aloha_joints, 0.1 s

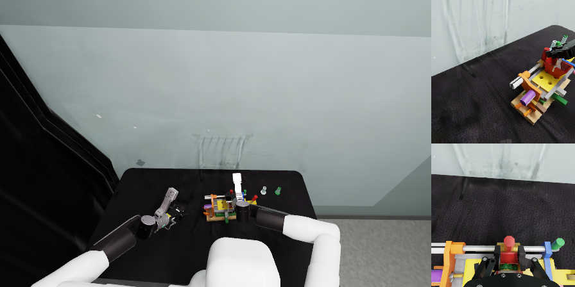R joints 77 27 -96 -97 112 7 -62, 553 -20 165, 75 13 -64, 16 -99 -2, 24. L joints -88 89 112 -122 -79 17 4, 434 235 178, 66 -43 -62, -54 -84 0, 0. Camera -79 65 1197, 70 2 -71, 5 -100 3
[-1.538, 1.557, 1.959, -2.133, -1.379, 0.294, 0.067, 0.00, 1.340, 0.473, -1.667, -1.700, 1.962, 0.129, -1.084, 0.36]

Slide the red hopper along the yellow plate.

[-1.538, 1.557, 1.959, -2.133, -1.379, 0.294, 0.067, 0.00, 1.336, 0.457, -1.672, -1.663, 1.956, 0.133, -1.063, 0.35]
